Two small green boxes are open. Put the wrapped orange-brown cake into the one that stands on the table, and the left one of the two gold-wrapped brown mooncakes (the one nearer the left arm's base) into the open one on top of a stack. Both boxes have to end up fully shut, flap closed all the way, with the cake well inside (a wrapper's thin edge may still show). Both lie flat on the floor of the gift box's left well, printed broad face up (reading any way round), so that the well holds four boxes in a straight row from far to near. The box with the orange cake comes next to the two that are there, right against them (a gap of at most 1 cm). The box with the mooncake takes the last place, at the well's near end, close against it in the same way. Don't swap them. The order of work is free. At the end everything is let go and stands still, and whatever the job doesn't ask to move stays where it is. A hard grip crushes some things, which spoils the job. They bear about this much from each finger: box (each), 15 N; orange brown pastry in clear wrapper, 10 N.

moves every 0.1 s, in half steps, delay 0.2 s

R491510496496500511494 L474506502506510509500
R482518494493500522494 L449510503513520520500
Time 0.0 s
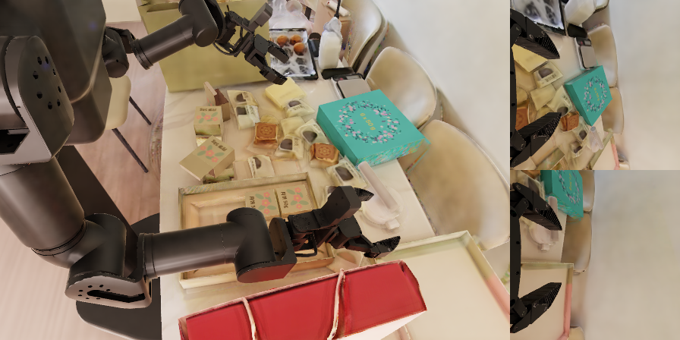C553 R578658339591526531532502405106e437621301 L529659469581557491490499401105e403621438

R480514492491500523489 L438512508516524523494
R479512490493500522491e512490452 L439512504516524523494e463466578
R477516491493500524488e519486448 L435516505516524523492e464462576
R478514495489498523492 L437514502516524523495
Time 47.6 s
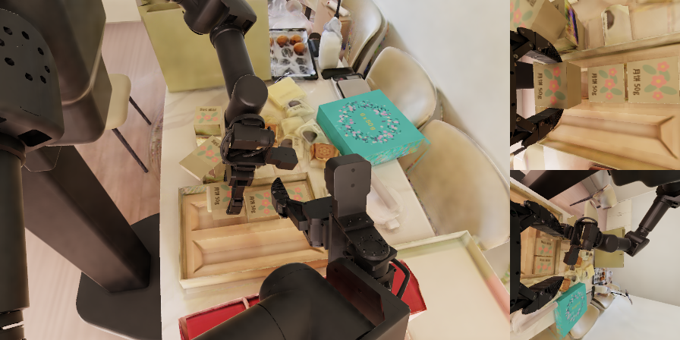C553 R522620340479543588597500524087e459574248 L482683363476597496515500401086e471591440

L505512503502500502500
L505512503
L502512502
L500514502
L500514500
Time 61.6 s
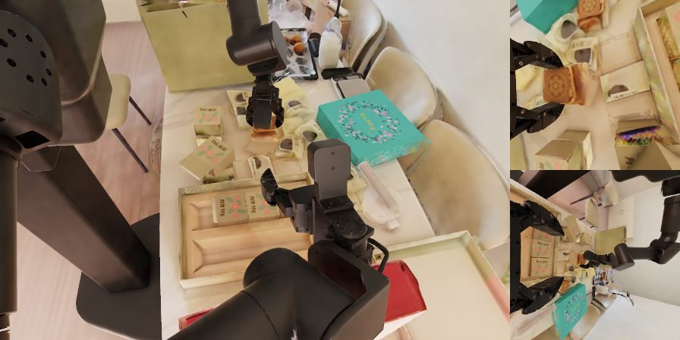C553 R517621345481545587598499522087e458572247 L508686437502598518400500507065e475558463

R478506519 L501440452479492497500
R480508519498500500500 L501438451479492499500
R480508519 L503438452479494497500
R477508517496500501500 L501442449479494497500
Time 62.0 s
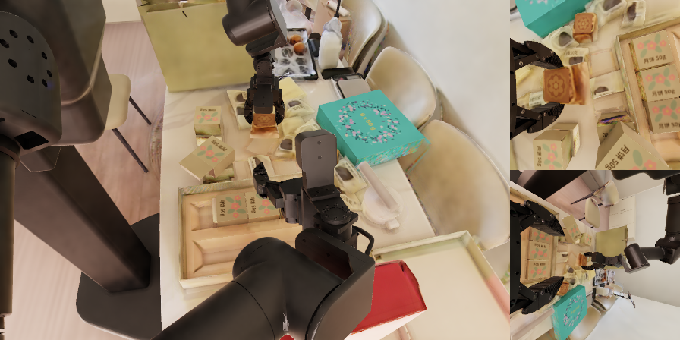C553 R514622349481546587598499522087e457571246 L507674428502600503400502502065e470553471

R477508517 L498446445479494497500
R478506519498500498500 L500446445479494497500
R478508519 L498448445477494499500
R475508518496500501500 L495450442477494497500e476510522
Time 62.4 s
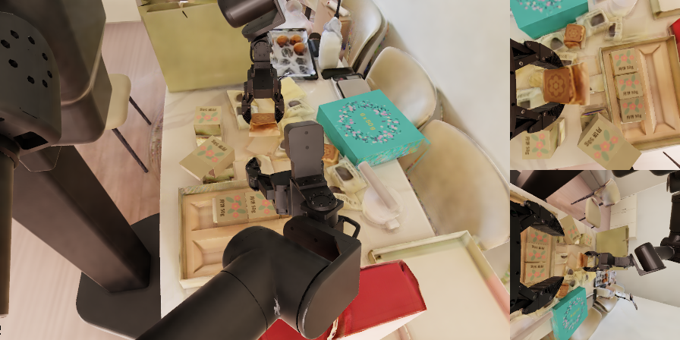C553 R511622353482548586598499521087e457571246 L506663417503599488400503497065e466550476

R477508517 L495454444479492497500e478514519
R480506519 L486460440477492499500
R480506519498500500500 L488462437477494499500
R478506521496500501500 L486462438477494499500
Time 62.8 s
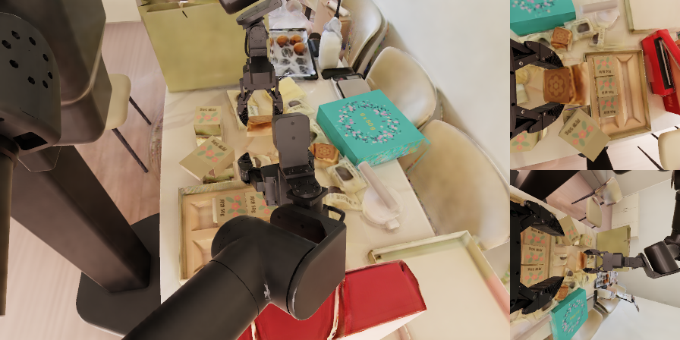C553 R507623356482550585598500521087e456571246 L504654405506596472400503491065e462551480

R476506522 L486462438477494499500
R478504521 L486462438479494499500
R480504519498500498500 L487466442481494498500
R485504514 L491476461485496499500e491520504
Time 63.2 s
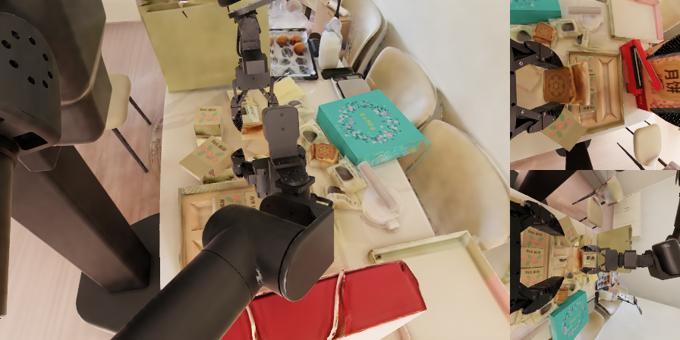C553 R503624360483551584598500520087e456571246 L501647392508590458401502486065e459554482

R486502511 L493482471488498501500e491520504
R490504510 L493482471490496500500
R488502511 L493482469489496498500
R490502510 L494486475492498500500
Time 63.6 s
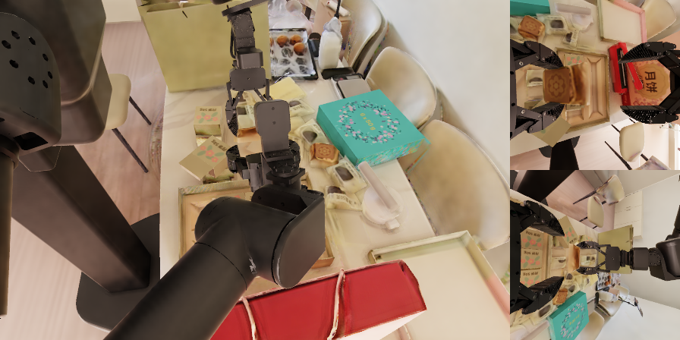C553 R501625362483552584598500520087e456571246 L499642384510585449401501483065e458557483

R492502508 L494488483494498499500
R492502508 L498488484494500499500
R494502508498500500500 L496490484
R493504506 L499492488496498501500
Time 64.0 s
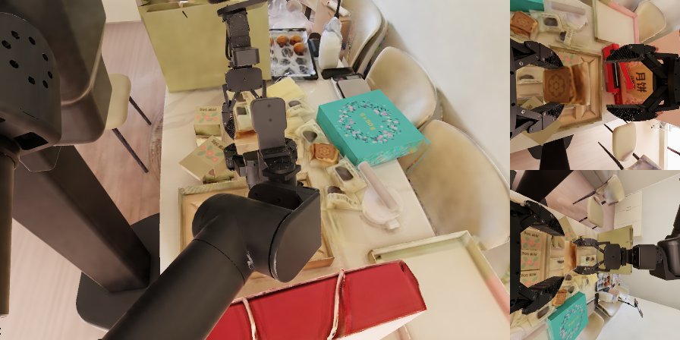C553 R500625364483552584598500520087e456572246 L497640379511582445402501482065e457558483

R494500508 L499492488496498499500
R494502508 L497492486494498499500
R495502505 L498494492
R497500503
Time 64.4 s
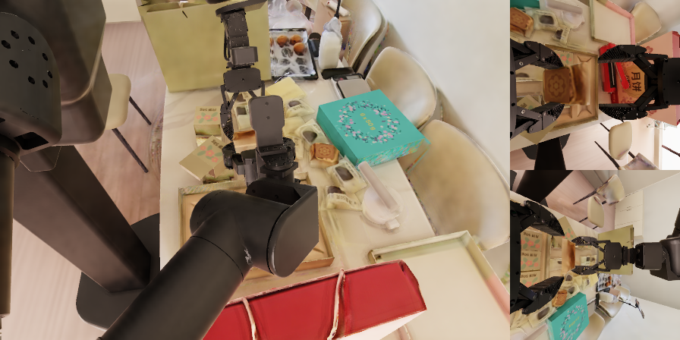C553 R499625364483553583598500520087e456572246 L497638377512581442402500481065e457558483

hold
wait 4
R493512514
R489520525
R488514521
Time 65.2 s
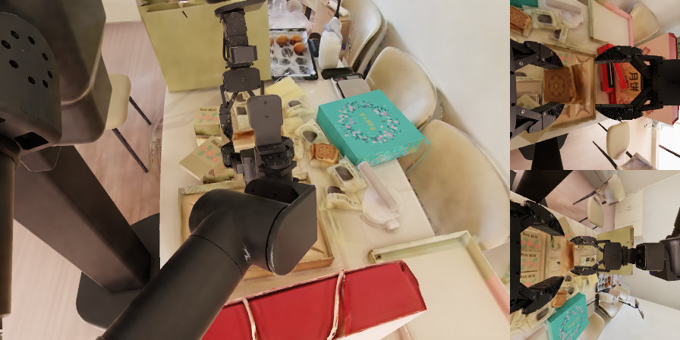C553 R499626365483553583598500520087e457573246 L497638376512580441402500480065e457559483

R494510518
R496510519
R494510520
R496506511
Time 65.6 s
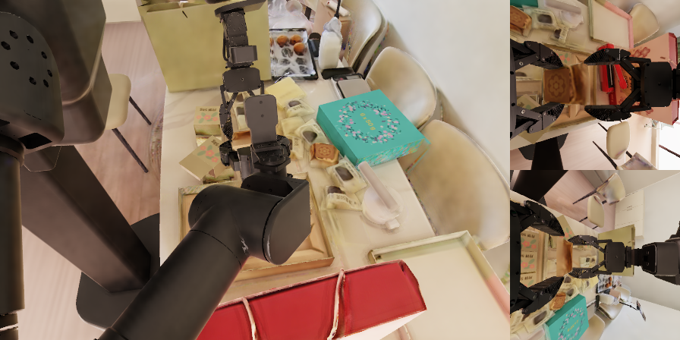C553 R497629369483553583598500520087e457576248 L497638376512580441402500480065e457559483

R498504511
R500506510
R499508513
R499508513
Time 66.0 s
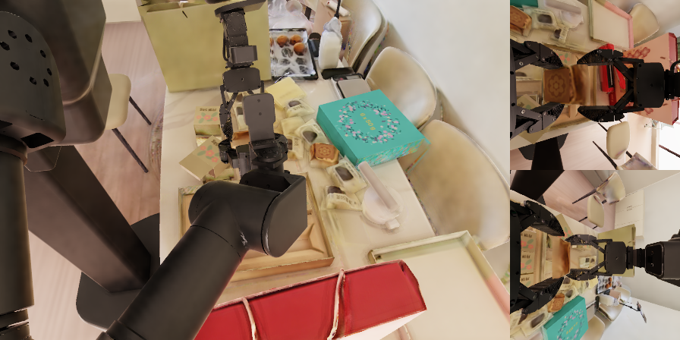C553 R496630372483553583598500520087e458579250 L497638376512580441402500480065e457559483

R500506510
R501504504498502500494
R502502500498502500494
R500498500500500500488
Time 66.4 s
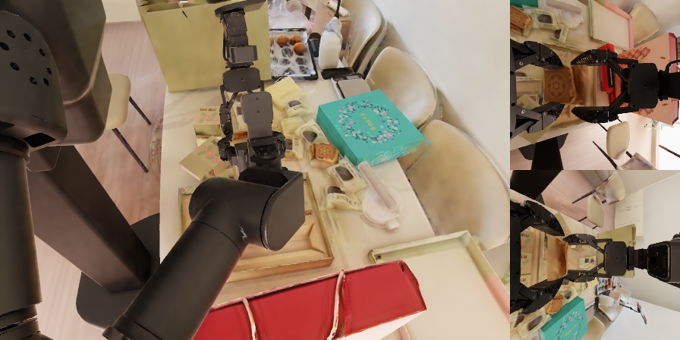C553 R496632374483553583598500520086e458581251 L497638376512580441402500480065e457559483

R502498500500500500488
R502498500500500500488
R500500500500500500488
R500500500500500500488
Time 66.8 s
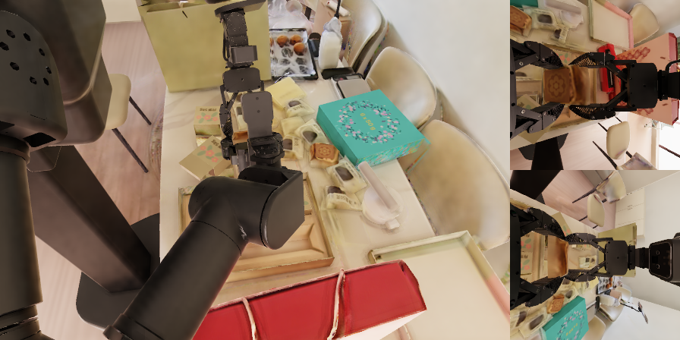C553 R496632374484554583598500519074e459581251 L497638376512580441402500480065e457559483

R500500500500500500489
R500500500500500500494
R500500500500500500494
R500500500500500500494
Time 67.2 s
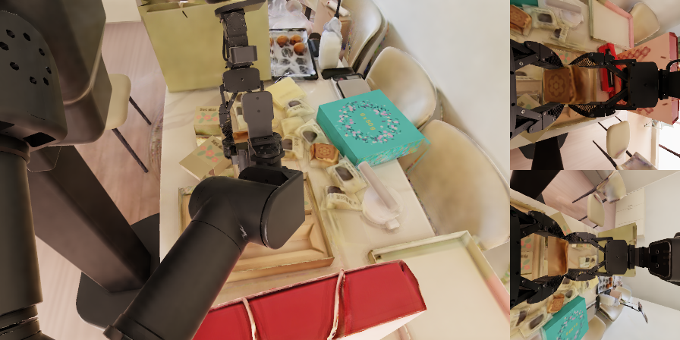C553 R496632374484554583598500519070e459581251 L496638376511580441402499480065e457559483

R500500500500500500504
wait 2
L502500500502500500520
L502500500500500500520
L500500500500502500516
